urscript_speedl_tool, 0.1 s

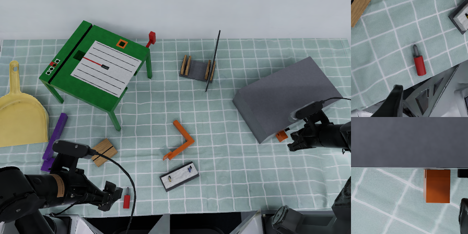R 380 784 257, -18 94 29, 88 3 47, 0. L -153 645 89, 37 91 17, 90 -32 -29, 99. Camera 847, 3 93 37, 100 -3 0

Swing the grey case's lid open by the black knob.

speedl(in_tool([0.025, 0.144, -0.073, -0.03, 0.03, -0.03]), a=5) # right
rq_move(182) # right
speedl(in_tool([0.000, 0.000, 0.000, 0.00, 0.00, 0.00]), a=5) # left
rq_move(2) # left
